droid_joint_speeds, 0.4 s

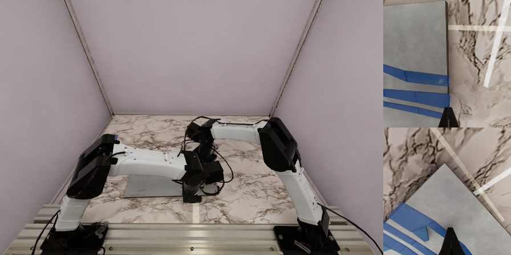R joints 50 132 106 -61 -1 90, 297 -55 25, 3 5 -100, -65 -75 -6, 0. L joints -75 125 97 -59 -11 14, 145 -1 36, 21 0 -98, -98 -3 -21, 2. Camera -160 7 647, 77 -1 -64, 0 -100 2

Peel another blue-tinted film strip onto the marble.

[0.00, 0.00, 0.00, 0.00, 0.00, 0.00, 1.00, 0.02, -0.14, -0.01, -0.03, 0.01, 0.02, 1.00]
